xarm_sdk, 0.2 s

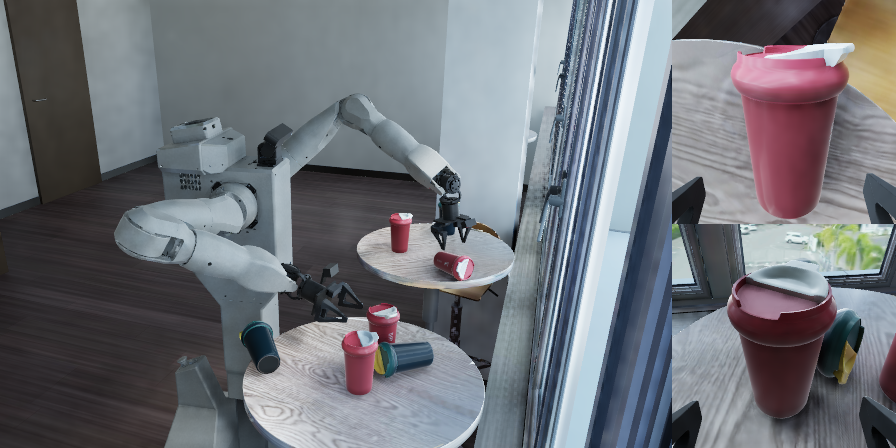R 448 -421 109, 93 -28 -24, -28 -96 0, 89. L 702 124 113, 14 -5 -99, -75 -66 -8, 89. Base. Head 0 32. Camera 699 -1802 871, -20 92 -34, 98 21 0
right.set_servo_cartesian([447.9, -420.6, 108.8, 178.9, -75.9, -15.4])
right.set_gripper_position(838)
left.set_servo_cartesian([701.7, 124.4, 113.2, -175.4, -7.4, -49.2])
left.set_gripper_position(839)
base.move(0.0, 0.0, 0.0)
head.move(0.0, 32.0)

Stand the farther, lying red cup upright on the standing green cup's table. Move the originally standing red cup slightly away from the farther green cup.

right.set_servo_cartesian([467.2, -427.9, 104.3, 176.9, -75.9, -13.5])
right.set_gripper_position(850)
left.set_servo_cartesian([706.6, 133.1, 87.7, -175.7, -6.9, -48.7])
left.set_gripper_position(850)
